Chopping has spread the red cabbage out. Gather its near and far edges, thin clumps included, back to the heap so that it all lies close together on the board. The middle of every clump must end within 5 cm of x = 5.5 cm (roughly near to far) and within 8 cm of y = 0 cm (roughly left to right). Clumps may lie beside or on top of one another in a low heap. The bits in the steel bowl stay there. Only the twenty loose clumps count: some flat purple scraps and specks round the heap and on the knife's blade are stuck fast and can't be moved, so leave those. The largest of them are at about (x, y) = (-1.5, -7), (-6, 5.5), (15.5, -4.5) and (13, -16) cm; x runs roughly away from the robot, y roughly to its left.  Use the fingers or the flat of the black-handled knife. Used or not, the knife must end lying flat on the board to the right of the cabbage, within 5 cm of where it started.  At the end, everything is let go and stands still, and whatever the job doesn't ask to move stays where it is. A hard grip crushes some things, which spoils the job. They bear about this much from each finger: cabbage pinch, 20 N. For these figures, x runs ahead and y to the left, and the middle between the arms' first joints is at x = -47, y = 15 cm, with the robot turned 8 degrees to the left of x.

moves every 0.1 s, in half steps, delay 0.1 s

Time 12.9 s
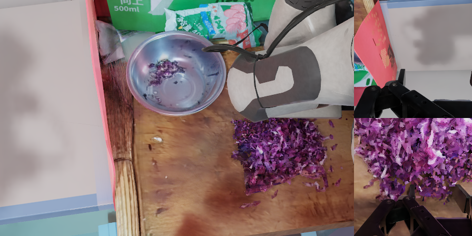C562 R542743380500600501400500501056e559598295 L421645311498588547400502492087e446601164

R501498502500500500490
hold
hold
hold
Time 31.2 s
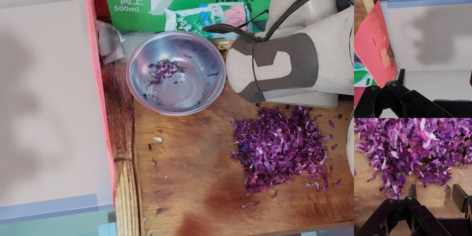C562 R543740383500600498401500511053e558599296 L421645311498588547400502492087e446601164

R497522517
R497518517
R497516517
R497514517
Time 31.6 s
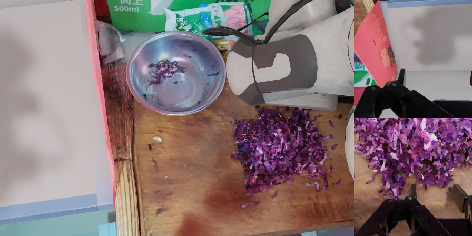C562 R543742383500600498401500511053e558600296 L421645311498588547400502492087e446601164

R497514517
R498512514
R498510510
R499504507
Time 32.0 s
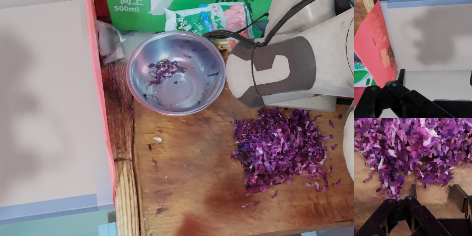C562 R543743384500600500401500511053e558600297 L421645311498588547400502492087e446601164

R499500507
hold
hold
hold
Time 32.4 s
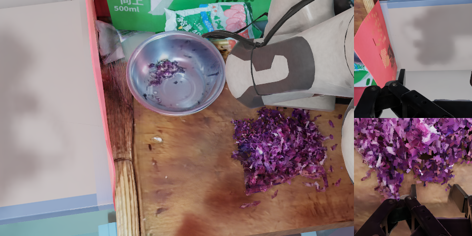C562 R542743385500600501401500511053e558601298 L421645311498588547400502492087e446601164

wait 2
R499500494
R499498489
R498498483
R497498477
R498498474
R497498468
R497498463
R497498459
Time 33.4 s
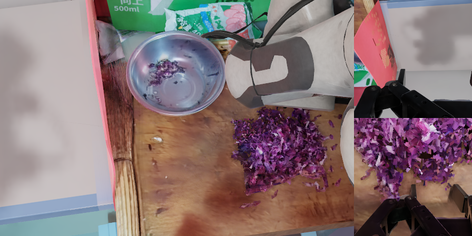C562 R542743385500600501401500511053e557601298 L421645311498588547400502492087e446601164

R497498459
R498498461
R500498464
R501498466
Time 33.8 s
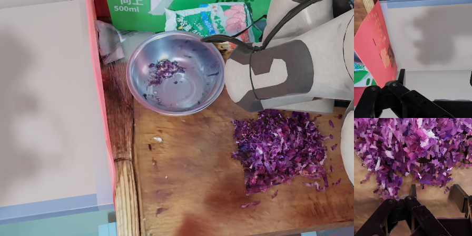C562 R542743384500600502401500511053e557600297 L421645311498588547400502492087e446601164

R500498469
R501498470
R502498472
R501498479
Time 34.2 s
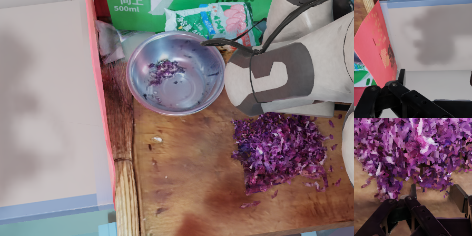C562 R542743382500600501401500511053e557599296 L421645311498588547400502492087e446601164

R502498486
R501498493
hold
hold
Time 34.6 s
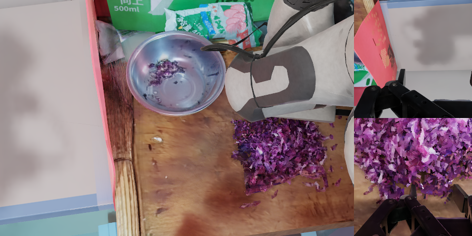C562 R542743380500600501401500511053e557598295 L421645311498588547400502492087e446601164

hold
hold
hold
hold
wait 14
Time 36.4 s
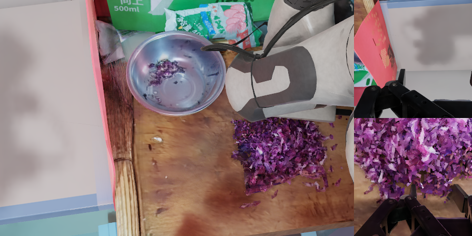C562 R542743380500600501401500511053e557598295 L421645311498588547400502492087e446601164

hold
hold
R497502499498500501492
R497500499498500501492
R497500499498500501494
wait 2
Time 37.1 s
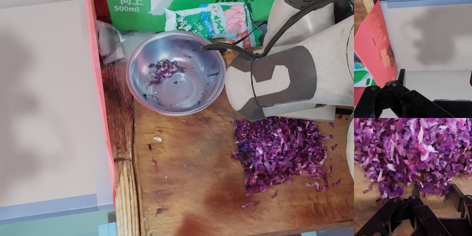C562 R542743380500600501401499511046e558598295 L421645311498588547400502492087e446601164

hold
hold
hold
R500502500500500500508
R500504500500500500508
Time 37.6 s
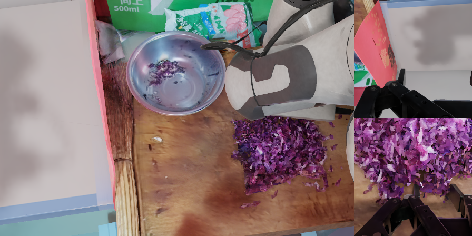C562 R542743380500600500401500511046e558598295 L421645311498588547400502492087e446601164

R500504500500500500506
hold
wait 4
R499500503500500500492
R499500503500500500492
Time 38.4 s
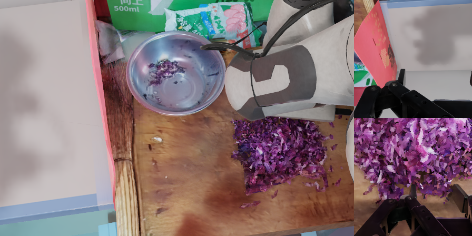C562 R542743380500600500401500511053e557598295 L421645311498588547400502492087e446601164

R499498503500500500494
hold
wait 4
R498500501500500500508
R498500501500500500508
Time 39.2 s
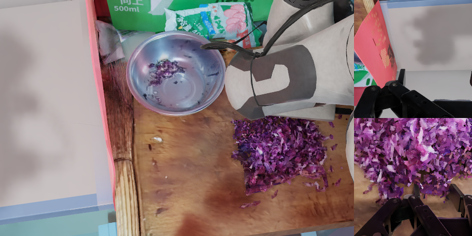C562 R542743380500600500401500511046e557598295 L421645311498588547400502492087e446601164

R500500500500500500506
R499500498
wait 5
R502476504
R504450507
R504452513
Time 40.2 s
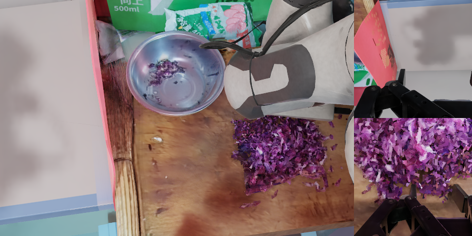C562 R541743380500600500401500511053e557598295 L421645311498588547400502492087e446601164

R504458516
R505474515
R505486515
R505494515500500500500
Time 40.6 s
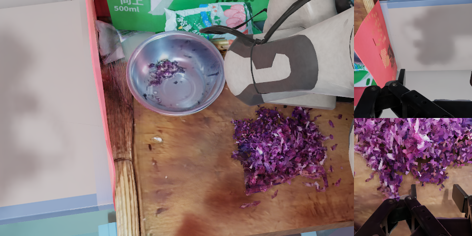C562 R541738383500600500401500511053e558597294 L421645311498588547400502492087e446601164

R505496515
R504498512
R504502509
R503502505
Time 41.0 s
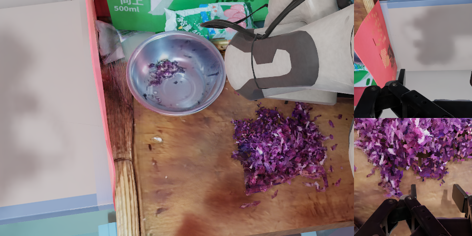C562 R542737384500600500401500512053e558597294 L421645311498588547400502492087e446601164

R503502505
R503502505
R503500505
R502500504
hold
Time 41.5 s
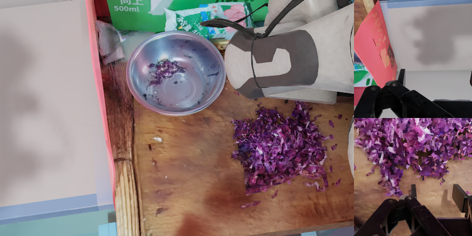C562 R542737385500600500401500512053e558598294 L421645311498588547400502492087e446601164

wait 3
R500506500500498500500
R497512499500494500500
R496514500500492500500
R496518502500494500500
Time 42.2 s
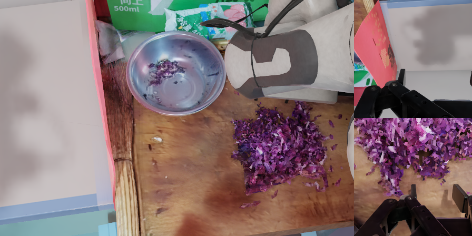C562 R542738385500600500400500510053e558598295 L421645311498588547400502492087e446601164

R496518504
R496516504
R496514504
R496512504
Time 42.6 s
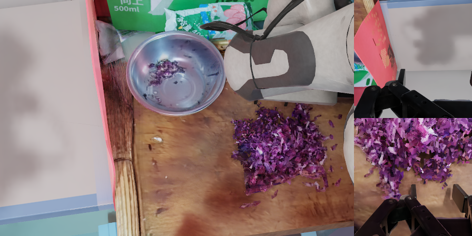C562 R542740384500600499400500508053e557599296 L421645311498588547400502492087e446601164

R496512506
R496512506
R495514507
R495514507
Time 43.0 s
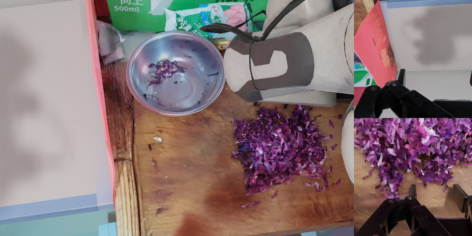C562 R542742384500600498400500508053e557600297 L421645311498588547400502492087e446601164

R496512509507498501500
R496508509507498501500
R496504509507498501500
R495502507507498501500
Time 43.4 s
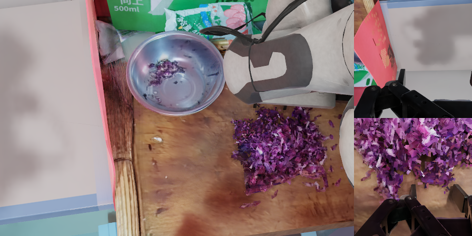C562 R542743384500600498400500508053e557601298 L421645311498588547400502492087e446601164

R496502509507500501500
R496502506
R497502504
hold
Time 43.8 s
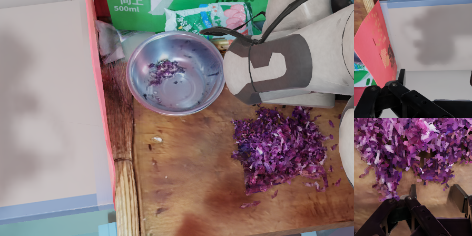C562 R542743385500600500400500508053e557601298 L421645311498588547400502492087e446601164

R498500496
R499500494
R499500494
R500500491
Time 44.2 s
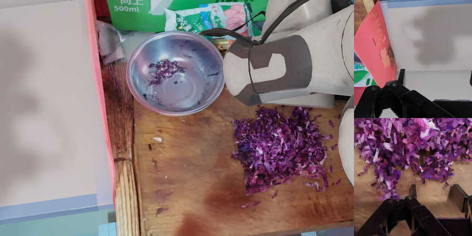C562 R542743386499600501400499508053e557601298 L421645311498588547400502492087e446601164

R499498489
R499498480
R499498476
R499498471
R499500467
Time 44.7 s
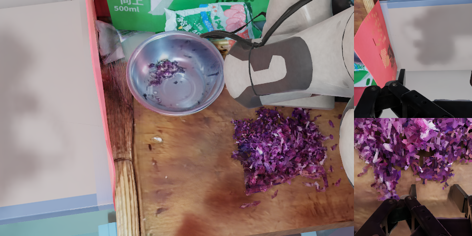C562 R541743386499600502400499508053e557601298 L421645311498588547400502492087e446601164

R499500462
R499500462
R500500464
R500500469
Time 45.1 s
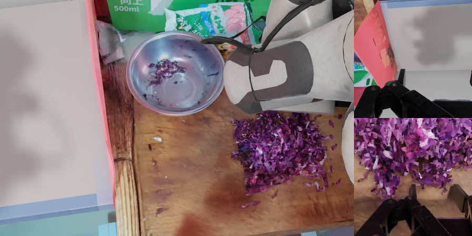C562 R541743383499600502400499507053e557600297 L421645311498588547400502492087e446601164

R500500473
R502500477
R501500479
R502500481
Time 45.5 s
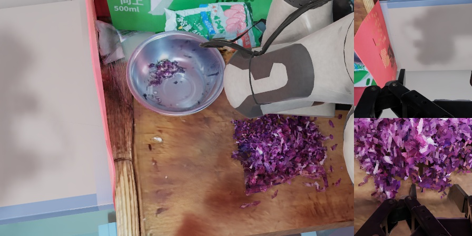C562 R541743382499600502400499507053e557599296 L421645311498588547400502492087e446601164

R501500484
R502500486
R502500490
R502500495
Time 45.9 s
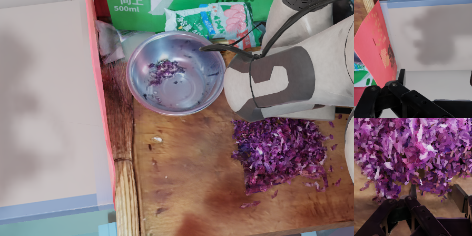C562 R541743380499600502400499508053e557598295 L421645311498588547400502492087e446601164

hold
hold
hold
R500502496497514499500
R500502491497530499500
